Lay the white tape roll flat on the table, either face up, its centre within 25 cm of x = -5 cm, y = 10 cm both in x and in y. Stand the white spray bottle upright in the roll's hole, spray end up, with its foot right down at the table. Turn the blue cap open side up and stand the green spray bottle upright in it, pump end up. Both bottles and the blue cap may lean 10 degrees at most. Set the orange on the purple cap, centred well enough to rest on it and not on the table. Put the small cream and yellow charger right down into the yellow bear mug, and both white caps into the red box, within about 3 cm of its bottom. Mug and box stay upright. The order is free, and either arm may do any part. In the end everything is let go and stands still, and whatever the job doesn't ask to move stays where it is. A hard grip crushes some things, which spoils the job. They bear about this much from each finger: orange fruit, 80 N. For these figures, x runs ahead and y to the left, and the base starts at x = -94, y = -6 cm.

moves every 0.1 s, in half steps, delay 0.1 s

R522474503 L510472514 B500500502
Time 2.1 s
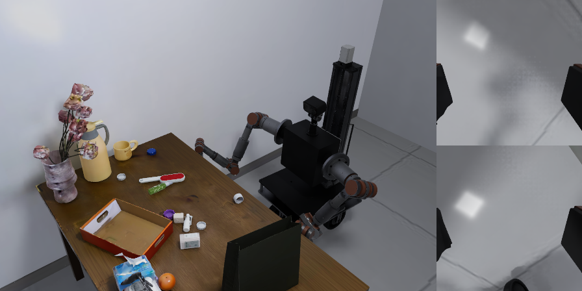C535 R469926755500600499517501599072e527903768 L597927567479596485405483527072e636909630 E500513

R542446502 L518444534
R544442503 L517436536
R545440504e539458409 L517436536
R533446498497484501500 L513444528502512497500
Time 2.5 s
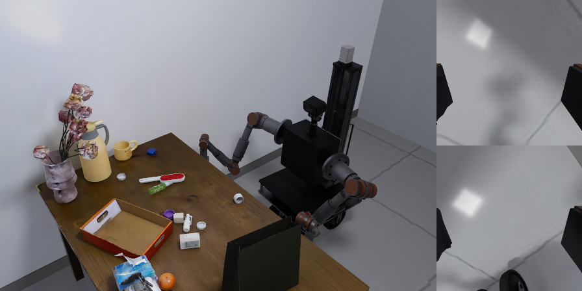C535 R477917757500600501516499599072e528901764 L602916572480597484405485528072e632906630 E500513

R521452490497470501500 L505454532509522494500
R511454495499468502500e509452443 L509458516504526491500
R512454493498466499500e509448443 L507458514504526491500
R514452493498466499500 L508458517503526492500
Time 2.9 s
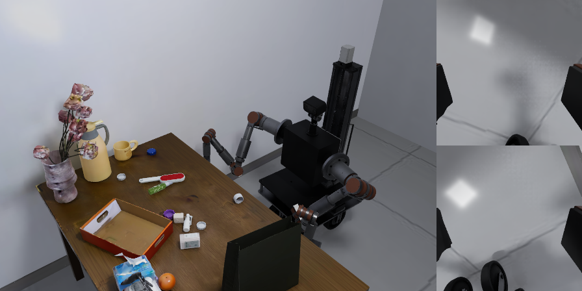C535 R482907757500600500493500600072e532892750 L605906577484598490411490544072e620895632 E500513

R513454494499466502500 L507458522506526492500
R511454495499466502500e519446479 L507462512506526492500
R507470497500482500500e535440473 L503472514503512495500
R511470495498482499500 L504474512503514495500
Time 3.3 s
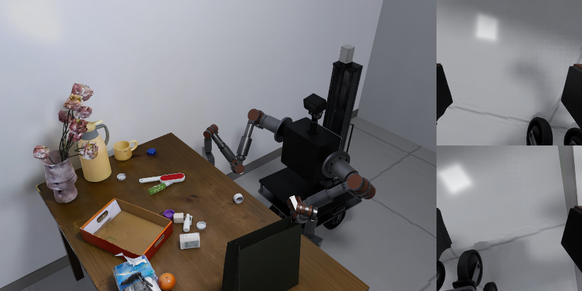C535 R484899757500600501469499595072e534882744 L607898579490599494420495560072e613883635 E500513

R512476496498484499500 L506478516503514495500
R507470500499482502500e528450487 L504474512503514495500
R508476498500486500500e532448485 L507480514503512495500
R511470495500482500500 L506474513503514495500
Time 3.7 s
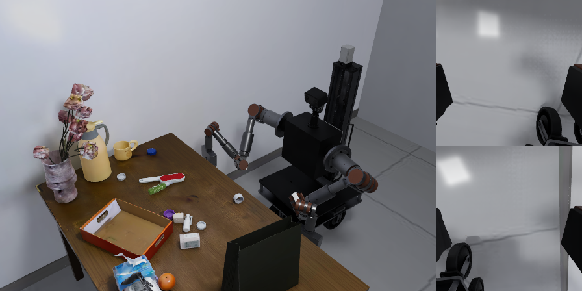C535 R485894757500600500456500590072e540874743 L608893581494600496427498568072e617877636 E500513

R508476498500484500500 L506478513503512495500
R507472500500482500500 L504474512503514495500
R508476498498484499500 L506480513503512495500
R507470500500482500500e514462500 L505476511503514495500
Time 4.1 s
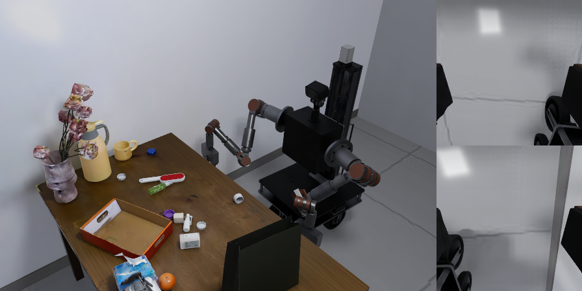C535 R487890757500600500445500583072e543867743 L610889583498600498435500576072e620871637 E500513

R506476499500486500500e517466499 L507480512503512495500
R507448490 L493456507500500500500
R507454493 L493460510
R501480496 L499480516503500499500
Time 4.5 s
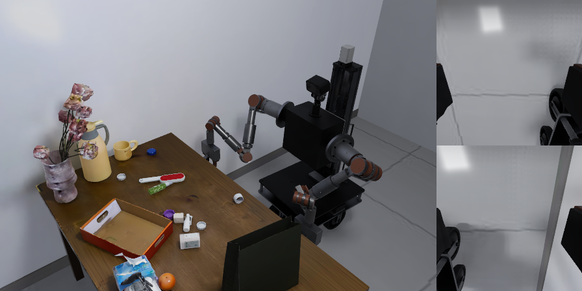C535 R488883756501600500439500579072e545859744 L610882585500600498439502579072e623865638 E500513

R508456491 L493464507500500500500
R506456492 L493460510502498501500
R499480494 L497478515
R508454491 L490462508499500502500
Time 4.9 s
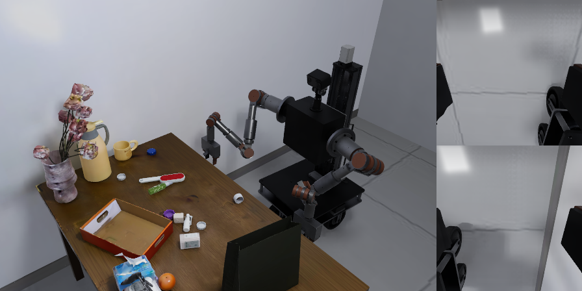C535 R488876755500600500439500579072e547851744 L609876586500600498439502579072e625858638 E500513

R507456493e504464508 L493462510502500501500
R501480496e508480517 L500478514
R506454494 L493462507499500502500
R506456494 L495460511502500501500
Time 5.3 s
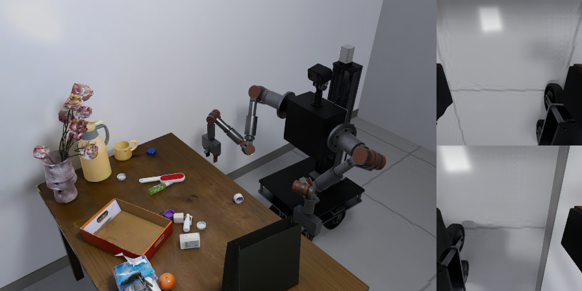C535 R490870754501600500439500579072e549845745 L608870588500600498439502579072e627852639 E500513

R499480494 L498478513
R506454492 L490462508499498502500
R506456492 L492462512502498501500
R501480496e508480517 L500478514506500499500
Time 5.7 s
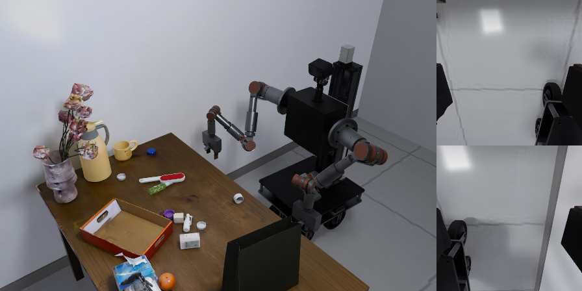C535 R490863753501600501439500579072e549838745 L607863589500600497439502579072e628846640 E500513

R508454491e495472511 L493462507499500502500
R503458495 L494458513503498499500
R502440489 L489450512498500503500
R508454491 L494456513502500501500
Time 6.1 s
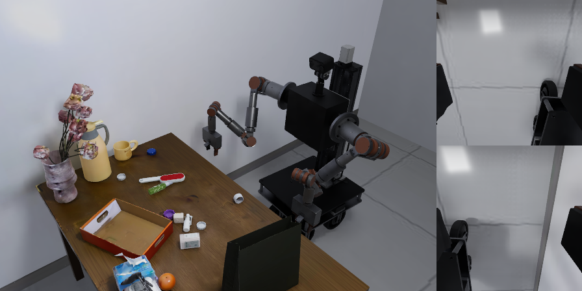C535 R491855752501600501439500579072e550831747 L606855591499600497439502579072e629838640 E500513

R499480494 L502478516507500497500
R507454493e496468509 L493460510499498502500
R506456492e498468513 L494458513503498499500
R504442491 L488448511501500503500
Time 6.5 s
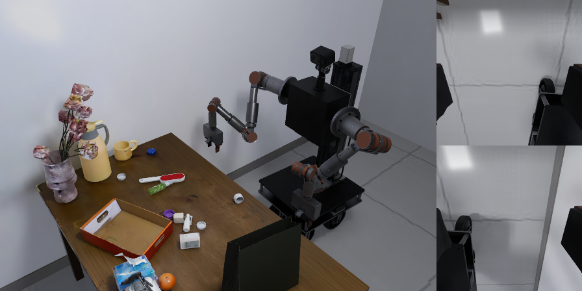C535 R492848751501600500439500579072e551824748 L605848592500600497439502579072e631831641 E500513

R507454493 L494456513502500501500
R499480494 L501478513507500497500
R507454493 L492460509499498502500
R506456492e499464512 L494458513503498499500
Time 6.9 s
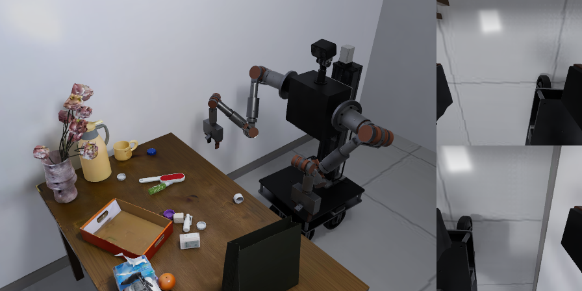C535 R492840750501600501439500579072e552815749 L604840594500600498439502580072e632822641 E500513

R502440489e493456510 L491450513501500503500
R506454494 L494454513502498501500
R501480496 L502478511507500497500
R507454493 L493462510499500502500
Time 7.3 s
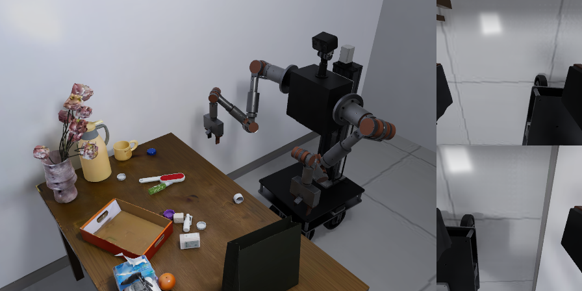C535 R493832748500600500439500579072e552807750 L602831596499600498439501579072e633814641 E500513

R506456492 L494458513503498499500
R503442473497498505500e502454504 L480450523501500503500
R507456478e506462513 L486454524503498499500
R503442473498498503500 L478450529501500503500
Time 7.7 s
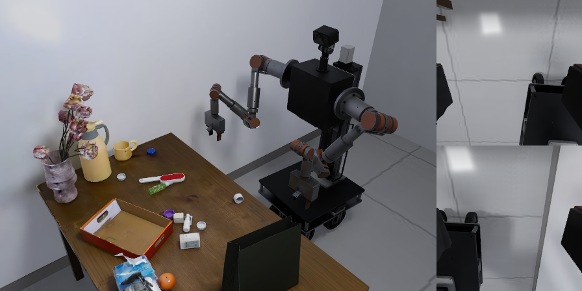C535 R495823745500600499438500578072e554800751 L600823599499600497439502579072e634806642 E500513

R506456480 L484456523503500499500
R499480490 L498476513506500494500
R507454478498500503500e496470509 L481460521501498503500
R507456478e497472519 L484460523502498501500
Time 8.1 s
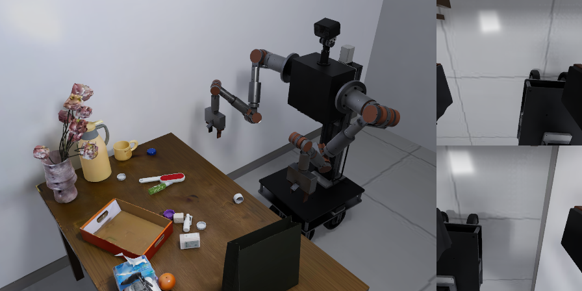C535 R495816742499600499438500578072e555791751 L597815603500600498439501579072e635797642 E500513

R503444473497498505500 L479448527501500503500
R506456480 L484454523503500499500
R504440472496498502500 L479448527502500501500
R507454478e494462516 L484454523503498499500
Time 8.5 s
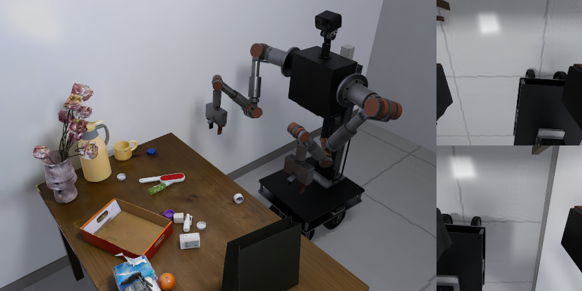C535 R496806737496600497437500578072e556783753 L593806607499600498439501579072e635789642 E500513

R503442471497500505500e487460516 L477448528502500501500
R505456482 L484456523503500499500
R504440472495498504500 L479448527501500503500
R506454477 L486456522501498498500
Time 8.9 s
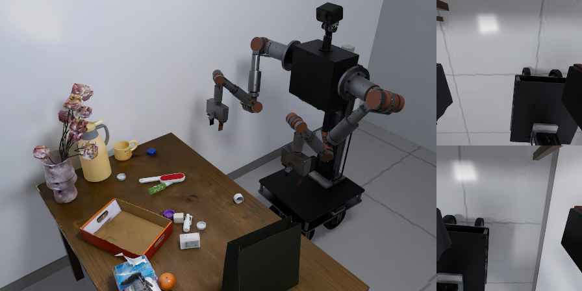C535 R497797732494600496436500577072e555775755 L589796612499600498439501579072e634779642 E500513

R503442471497500505500e489456509 L478446526502500501500
R507456478e486468522 L484454523503500499500
R493448478492496509500 L468448505497508508500
R485430473488496514500 L440430493488514521500
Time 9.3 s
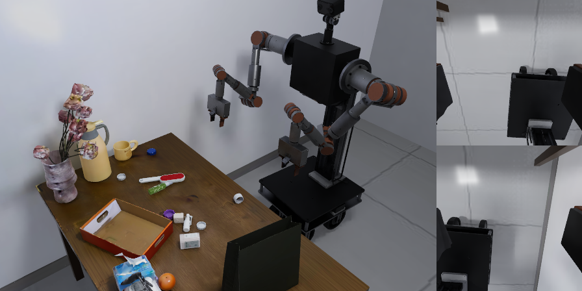C535 R498787727491599493436500577072e554767756 L585786616498600498440501580072e633770641 E500513

R480422465486498517500 L429424491485516526500
R482422466484498516500e460484492 L431426492485518526500e468480450
R482420466484496516500e455484496 L432426490487518527500e471480439
R478420468485496519500 L431424488485518526500
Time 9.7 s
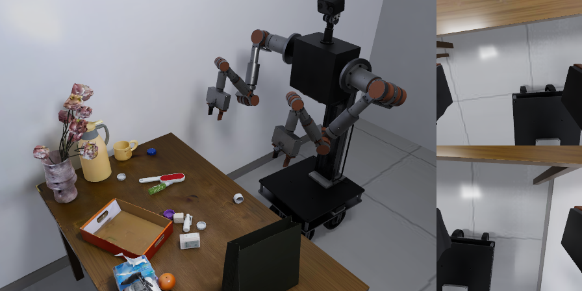C535 R494772721481597483434500575072e549764754 L571771614479597488451500587072e626765635 E500513

R489452481491500511500 L462456496493508514500
R499486494 L492488502
R501496498
R501494498
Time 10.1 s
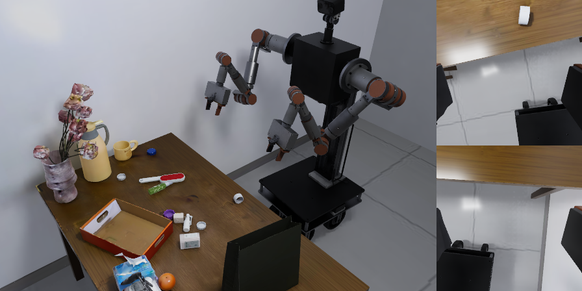C535 R492764717475594478433500575072e546761752 L564763613469594484457501590072e623762630 E500516

R501494498
R499496497
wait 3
E500683
E500683
E500638
E500567
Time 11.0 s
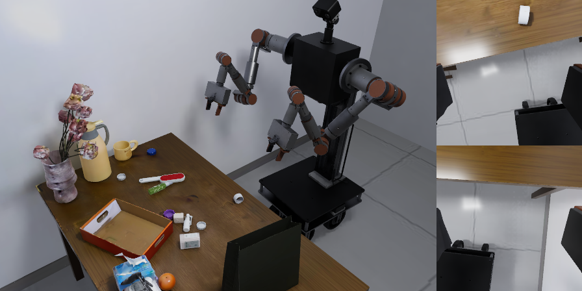C535 R492764717475594478433500575072e546761752 L564763613469594484457501590072e623762630 E500538

E500516
hold
B505501500
B510503499
B514504499
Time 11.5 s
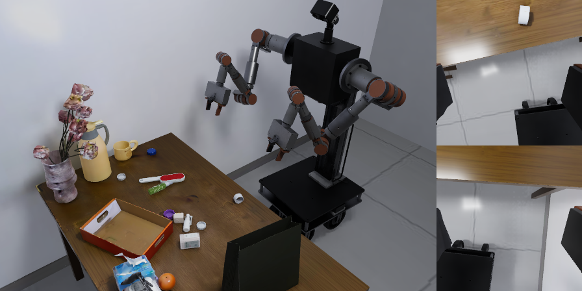C535 R492764717475594478433500575072e546761751 L564763613469594485457501590072e623762630 E500550

B518505499
B518505499
B519506500
B519506500
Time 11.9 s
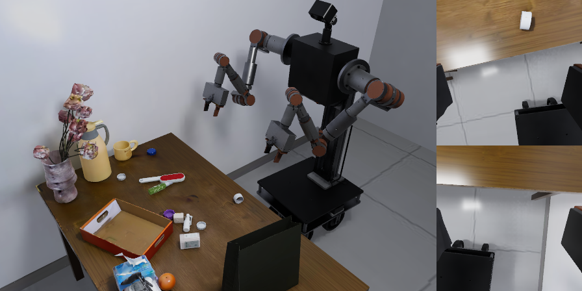C535 R489764714475594478433500575072e543761748 L560763610469594485457501590072e620762627 E500550

B519506500
B519506499
B518506499
B518506499
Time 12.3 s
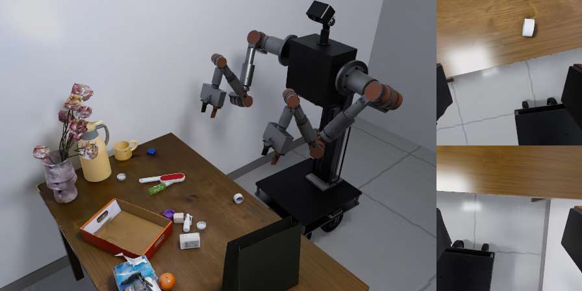C535 R485764710475594478433500575072e539761745 L557763606469594485457501590072e616762623 E500550

B518506500
B518506500
B519506499
B519506499
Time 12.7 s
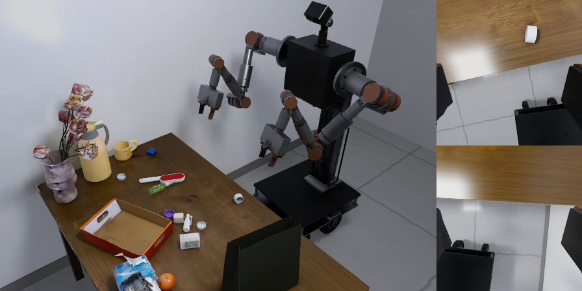C535 R482764706475594478433500575072e536761741 L554763602469594485457501590072e613762620 E500550

B519506500
B518506499
B518506499
B518505499
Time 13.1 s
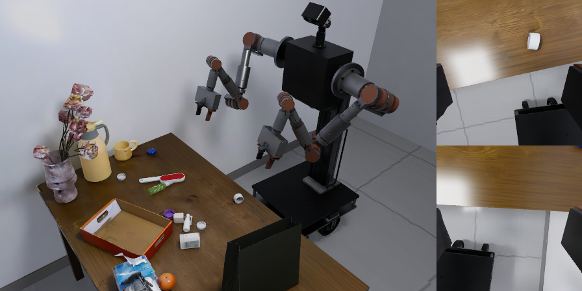C535 R478764703475594478433500575072e532761737 L550763598469594485457501590072e609762616 E500550

B518505499
B519506499
B519506499
B519506499
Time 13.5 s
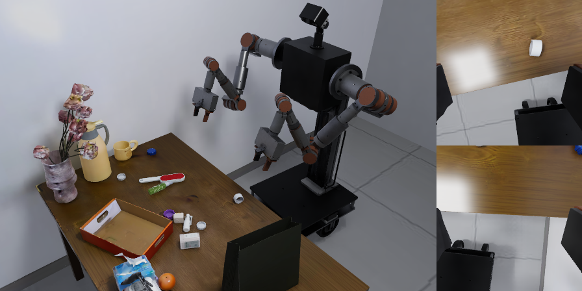C535 R475764699475594478434500575072e529761734 L547763595469594485457501590072e606762612 E500550

B519506499
B518506499
B518506499
B518506499
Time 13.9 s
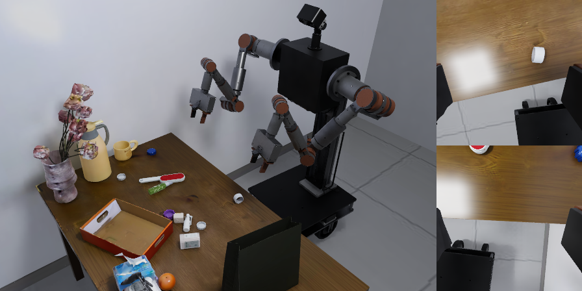C535 R471764696475594478434500575072e526761730 L543763591469594485457501590072e602762608 E500550

B518506499
B519506499
B519506499
B519506499
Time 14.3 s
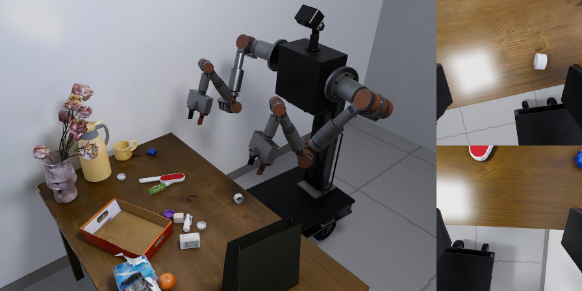C535 R468764692475594478434500575072e522761726 L539763588469594485457501590072e599762605 E500550

B519506499
B518506499
B518506499
B518505499
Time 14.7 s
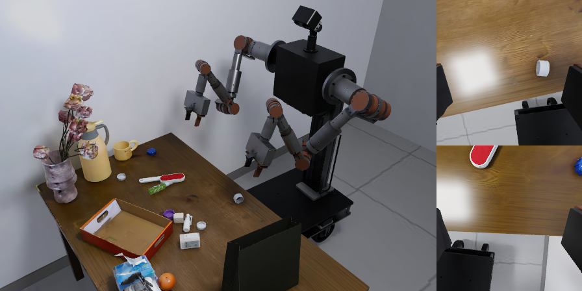C535 R465764688475594478434500575072e519761723 L536763584469594485457501590072e595762601 E500550

B518505499
B519506499
B519506499
B519506499
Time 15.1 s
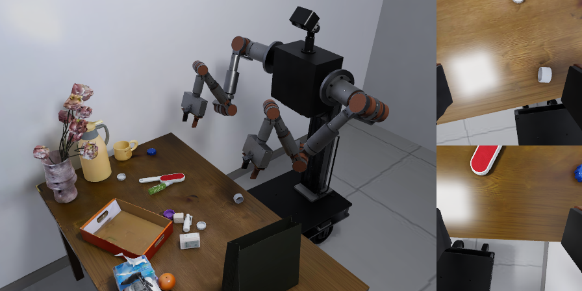C535 R461764685475594478434500575072e515761719 L532763580469594485457501590072e592762597 E500550

B519506499
B518506499
B518506499
B518506499
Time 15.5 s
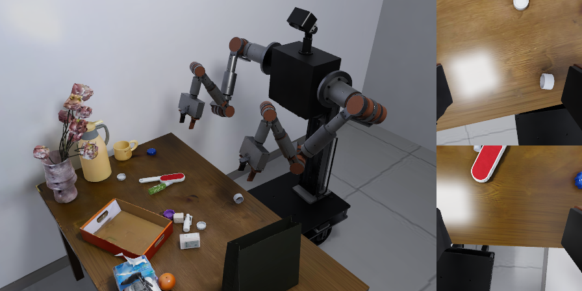C535 R458764681475594478434500575072e512761715 L529763577469594485457501590072e588762594 E500550

B518506499
B519506499
B519506499
B519506499
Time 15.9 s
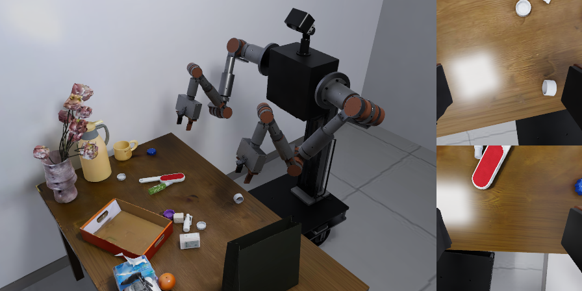C535 R454764678475594478434500575072e509761712 L525763573469594485457501590072e584762590 E500550

B519506499
B518506499
B518506499
B518506499
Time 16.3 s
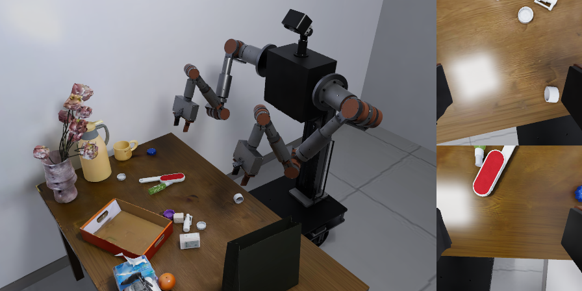C535 R451764674475594478434500575072e505761708 L521763569469594485458501591072e581762586 E500550

B518506499
B519505499
B519505499
B519506499
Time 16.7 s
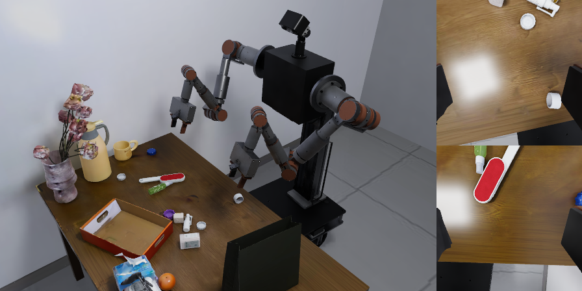C535 R447764671475594478434500575072e502761705 L518763566469594485458501591072e577762582 E500550

B519506500
B518506499
B518506499
B518506499
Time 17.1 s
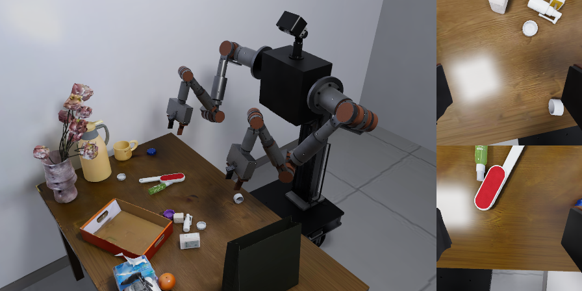C535 R444764667475594478434500575072e498761701 L514763562469594485458501591072e574762579 E500550

B518506499
B518506499
B519506499
B519506499
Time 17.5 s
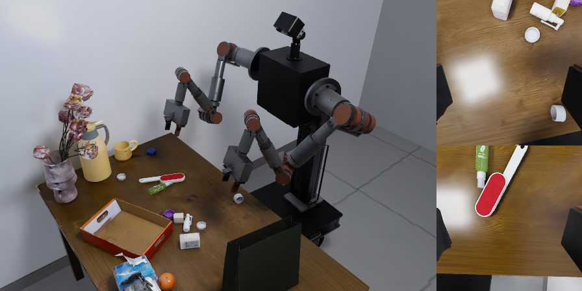C535 R440764664475594478434500576072e495761697 L511763559469594485458501591072e570762575 E500550

B519506499
B519506499
B518506499
B518506499
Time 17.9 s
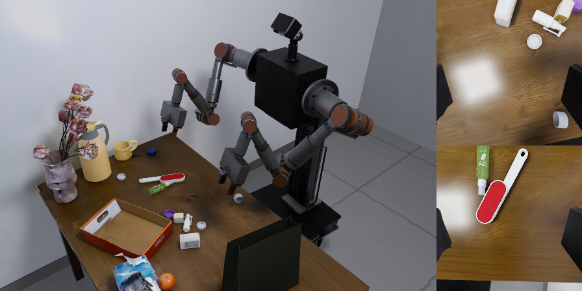C535 R437764660475594478435500576072e491761694 L507763555469594485458501591072e566762571 E500550

B518506500
B518506500
B519506499
B519505499
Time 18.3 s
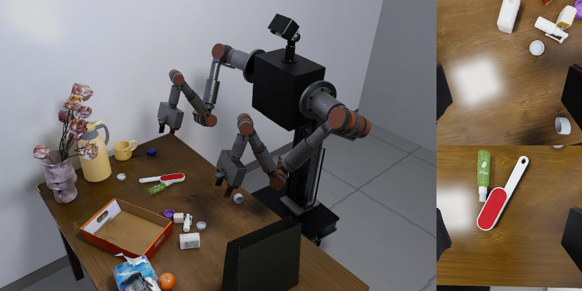C535 R433764657475594478435500576072e488761690 L504763551469594485458501591072e563762568 E500550

B519505499
B518506499
B518506499
B518506499
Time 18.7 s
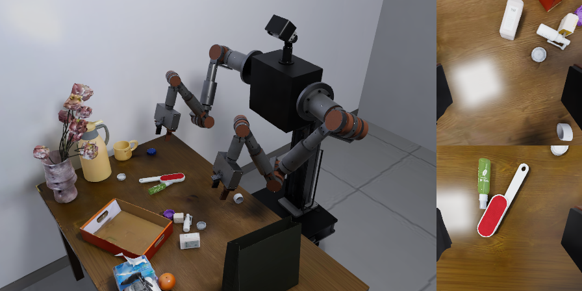C535 R430764653475594478435500576072e484761687 L500763548469594485458501591072e559762564 E500550

B518506499
B519506499
B519506499
B519506499
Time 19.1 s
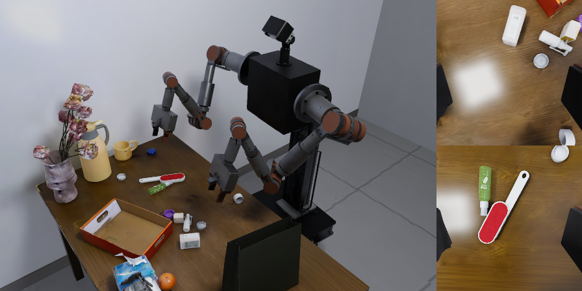C535 R426764650475594478435500576072e481761683 L496763544469594485458501591072e556762560 E500550

B519506499
B518506499
B518506499
B518506499
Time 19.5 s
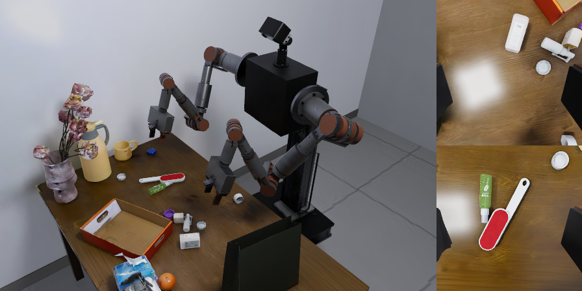C535 R423764646475594478435500576072e477761679 L492763541469594485458501591072e552762557 E500550

B518506499
B519506499
B519506499
B519506499
